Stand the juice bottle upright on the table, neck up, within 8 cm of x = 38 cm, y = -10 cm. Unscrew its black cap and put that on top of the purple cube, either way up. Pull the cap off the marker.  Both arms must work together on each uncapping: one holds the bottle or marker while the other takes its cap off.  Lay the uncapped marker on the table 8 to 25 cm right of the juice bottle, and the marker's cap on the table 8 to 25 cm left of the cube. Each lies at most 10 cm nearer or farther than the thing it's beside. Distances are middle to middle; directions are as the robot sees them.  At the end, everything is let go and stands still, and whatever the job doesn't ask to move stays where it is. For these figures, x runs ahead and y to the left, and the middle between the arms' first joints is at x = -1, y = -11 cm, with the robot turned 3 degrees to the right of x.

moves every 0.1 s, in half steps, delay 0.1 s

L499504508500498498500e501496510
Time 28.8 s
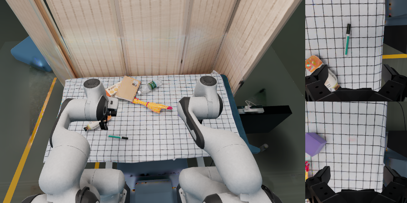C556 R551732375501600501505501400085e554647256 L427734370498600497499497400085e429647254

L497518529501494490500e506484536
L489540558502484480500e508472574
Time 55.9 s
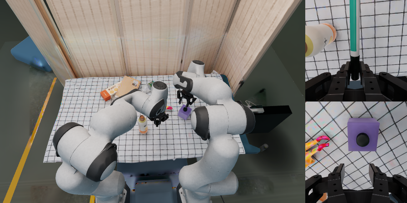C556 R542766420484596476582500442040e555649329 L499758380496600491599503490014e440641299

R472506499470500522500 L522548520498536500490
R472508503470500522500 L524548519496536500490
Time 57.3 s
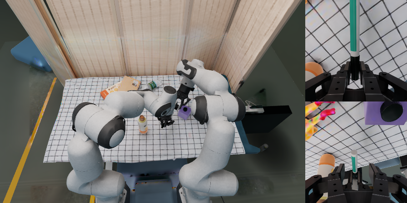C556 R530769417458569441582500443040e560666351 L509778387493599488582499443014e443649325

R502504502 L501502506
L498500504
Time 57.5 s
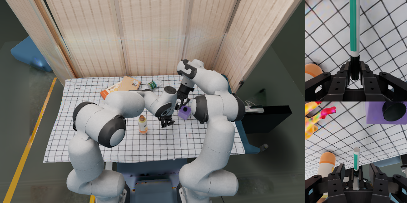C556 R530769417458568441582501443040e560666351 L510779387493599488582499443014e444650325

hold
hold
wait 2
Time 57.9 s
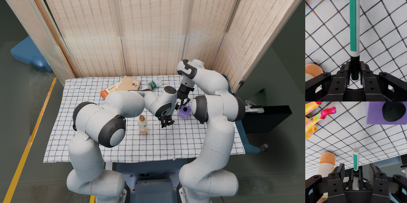C556 R530769417458568441582501443040e560666351 L509779387493599489582499442014e444650325

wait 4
R493510495
R488518487
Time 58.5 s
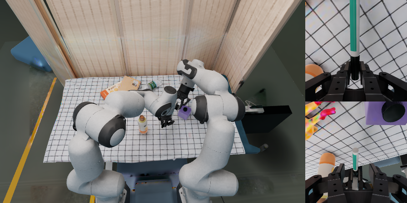C556 R530770417458568440582500443040e560667352 L509779388493599489582500442014e444650325

R484528482
R482530480
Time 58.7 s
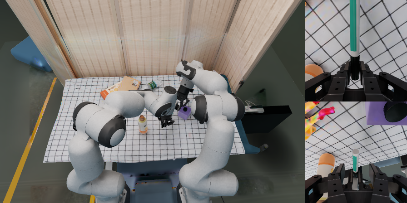C556 R528773415459568440582500443040e560667352 L510779388493599489582500442014e444650325

R482528480
R483526478
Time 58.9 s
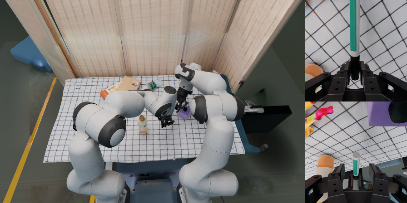C556 R527775413459568440582500443040e559667352 L510779388493599489582500442014e444650325

R483524478
R483524478
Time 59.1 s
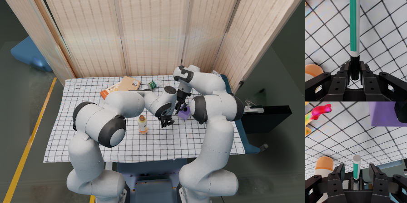C556 R525779411459568440582500443040e559666351 L510779388493599489582500442014e444650325

R486518482
R490514487
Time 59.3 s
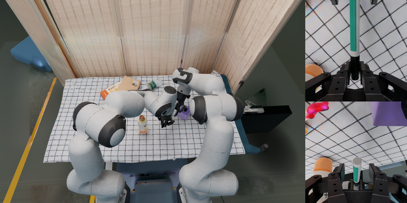C556 R523781409459568440582500443040e558666351 L510779388493599489582500442014e444650325

R495506493502502500460
R498502496500502500460
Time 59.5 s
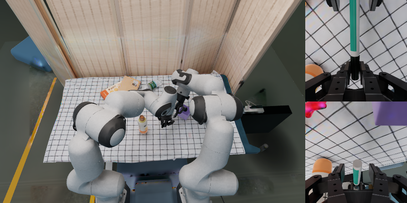C556 R523782408458569440582500443037e558666351 L510779388493599489582500442014e444650325

R498500496500502500463
R498500498500500500472
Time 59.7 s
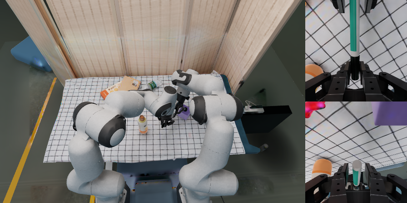C556 R523782408458569440582499442024e558665351 L510779388493599489582500442014e444650325

R498500498500500502481
R498500498500500502487
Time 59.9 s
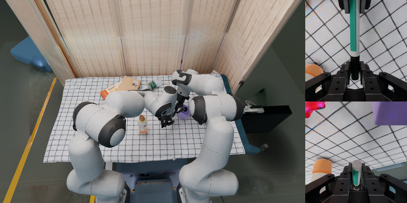C556 R523782408458569440582499442013e558665351 L509779388493599489582500442014e444650325

R498500498500500500487
R498500498500500500487
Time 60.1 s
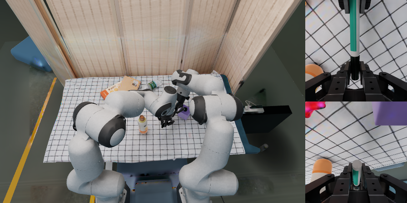C556 R523782408458568440582500443013e558665351 L509779387492599489582500443014e444650325

L497498494
L493498489
L488498481
L485498476
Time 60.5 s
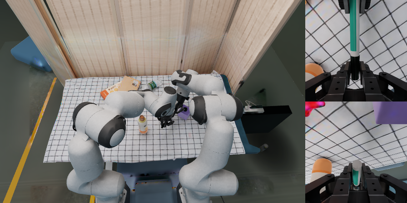C556 R522782407458568440582500443013e558665351 L509779387492599489582500443014e444649324

R505500506 L480498470
R507500509 L476500465
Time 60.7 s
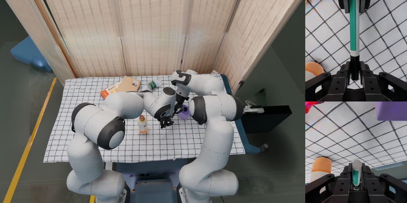C556 R522782406458568439582500443013e558665351 L508778385493599490582500443014e443648322

R507500511 L476500465
L488496479
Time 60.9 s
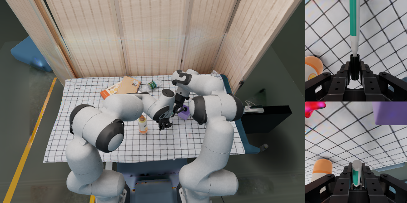C556 R523782408458569441582500442013e558665351 L505778382492599489582500442015e443647319

L490498485
L490500485
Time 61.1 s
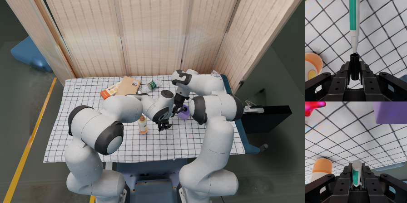C556 R522782408458568440582500443013e558665351 L504778380492599489582500442015e442646318

L490500483
L490498483
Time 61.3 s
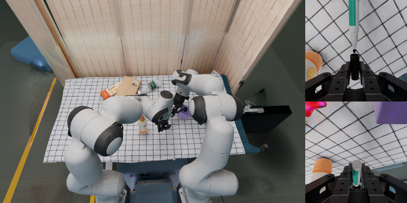C556 R523782408458569440582500443013e558665351 L504778379492599489582500442015e442645316

L490498487
L495498493
